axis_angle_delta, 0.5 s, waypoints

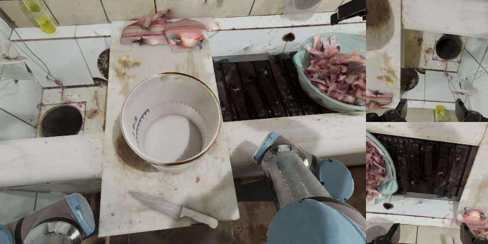R 372 -494 424, 48 0 -88, -2 100 -1, 87. L 374 372 419, 49 2 -87, -2 100 2, 73. Camera 30 12 758, 36 -12 -92, -19 -98 5

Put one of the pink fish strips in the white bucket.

left position: 9.8 3.1 -18.5; rotation: -0.32 0.71 0.63 13.2; gripper: 5.9
